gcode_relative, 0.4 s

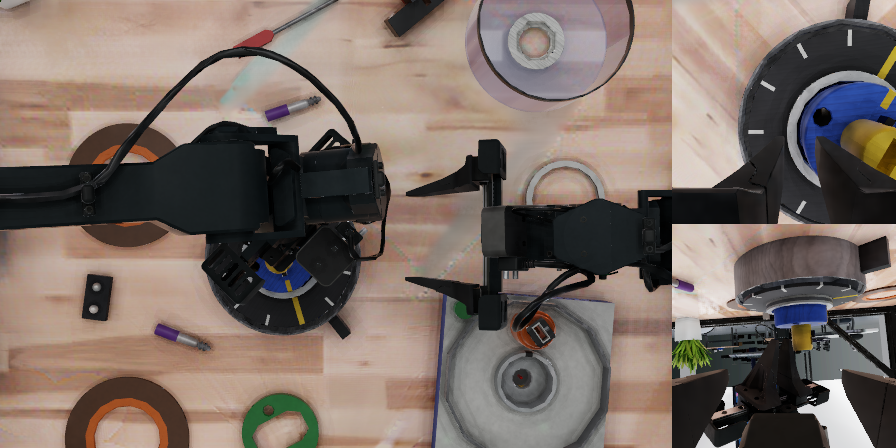R -7 -79 129, -2 94 -35, -100 1 7, 80. L -2 36 107, -18 -19 -96, -73 69 0, 16. Camera 4 6 856, 0 0 -100, 1 -100 0

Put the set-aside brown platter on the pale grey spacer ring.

T1 G91 G1 X0.0 Y0.0 Z0.0 A0.0 B0.0 C0.0 S79.8
T2 G91 G1 X39.8 Y55.2 Z-9.5 A1.7 B-5.3 C-3.5 S35.2
